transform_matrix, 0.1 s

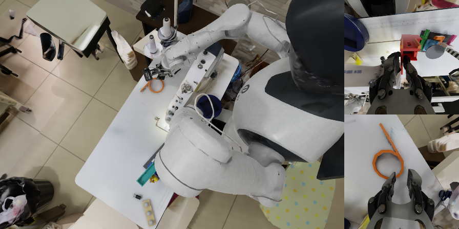R 567 -64 67, 41 21 -88, 75 -63 20, 31. L 227 178 184, -9 3 -100, 5 100 3, 5. Camera 237 308 1017, 12 -21 -97, -87 -50 0
right matrix: 0.514 0.751 0.415 0.567 0.747 -0.630 0.214 -0.064 0.422 0.200 -0.884 0.067; gripper: 0.031
left matrix: -0.995 0.051 -0.088 0.227 0.049 0.998 0.033 0.178 0.090 0.029 -0.996 0.184; gripper: 0.005

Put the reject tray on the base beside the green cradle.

right matrix: 0.514 0.750 0.415 0.567 0.746 -0.630 0.214 -0.064 0.423 0.199 -0.884 0.067; gripper: 0.032
left matrix: -0.976 0.165 -0.142 0.237 0.167 0.986 -0.004 0.200 0.139 -0.028 -0.990 0.154; gripper: 0.000
